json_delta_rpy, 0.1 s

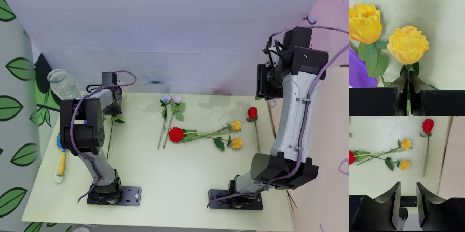R 272 -277 301, 46 1 -89, 0 -100 -1, 26. L 359 295 17, 39 18 -90, 5 -98 -18, 1. Camera -157 0 870, 52 1 -86, 3 -100 0

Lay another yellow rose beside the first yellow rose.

{"left": {"position": {"x": -0.3, "y": -0.3, "z": 0.2}, "grip": 0.00}}
